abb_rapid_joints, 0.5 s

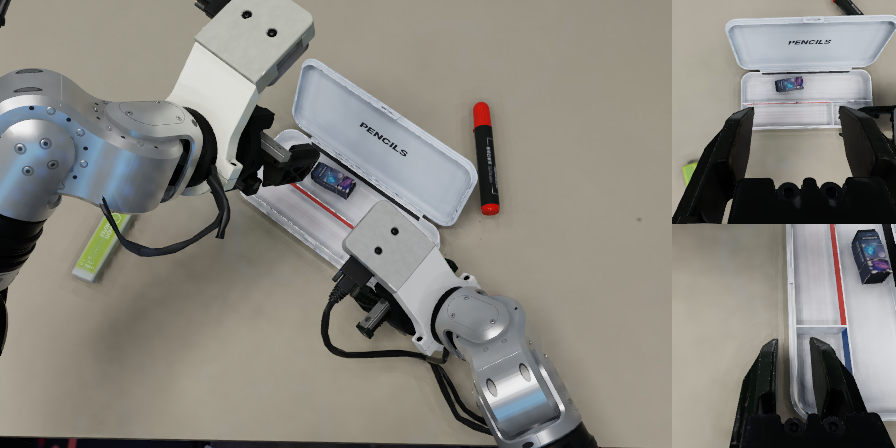R joints -27 -33 21 -8 16 44 35, 325 -63 23, 46 65 -61, 82 -57 2, 21. L joints -87 33 -35 21 -105 78 41, 376 4 183, 54 -39 -74, -58 -81 0, 55. Camera 97 -57 670, 39 3 -92, 7 -100 0
T_ROB_R: MoveAbsJ [-27.5,-32.8,20.7,-7.6,16.4,44.2,34.9], vmax, fine, tool0;
T_ROB_R: g_MoveTo 20.7;
T_ROB_L: MoveAbsJ [-87.4,32.9,-35.3,21.0,-105.3,77.7,41.3], vmax, fine, tool0;
T_ROB_L: g_MoveTo 55.4;

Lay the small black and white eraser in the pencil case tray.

T_ROB_R: MoveAbsJ [-27.4,-36.4,16.9,-15.9,19.9,51.8,36.0], vmax, fine, tool0;
T_ROB_R: g_MoveTo 22.1;
T_ROB_L: g_MoveTo 56.6;
